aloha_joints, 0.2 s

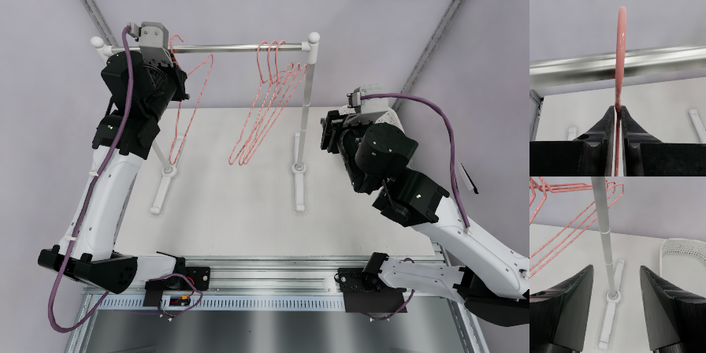R joints 53 61 77 -18 45 1, 276 -135 439, 99 14 -2, 14 -99 2, 46. L joints -14 78 96 -23 -7 0, 406 229 465, 99 -13 -7, -13 -99 0, 5. Camera -121 11 851, 51 2 -86, 1 -100 -2
[-0.246, 1.354, 1.675, -0.405, -0.115, 0.000, 0.05, 0.922, 1.062, 1.336, -0.311, 0.779, 0.012, 0.54]

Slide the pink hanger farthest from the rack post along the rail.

[-0.140, 1.304, 1.620, -0.426, -0.085, -0.002, 0.00, 0.922, 1.062, 1.336, -0.311, 0.779, 0.012, 0.55]
